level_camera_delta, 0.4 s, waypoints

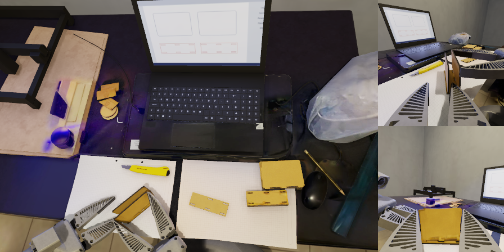R -252 744 118, -61 -6 79, 79 -6 61, 97. L -321 793 129, 74 33 59, 61 5 -79, 50. Camera 812, -13 90 42, 99 15 0

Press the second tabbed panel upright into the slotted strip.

R497502496500500500497 L500503498499500500501
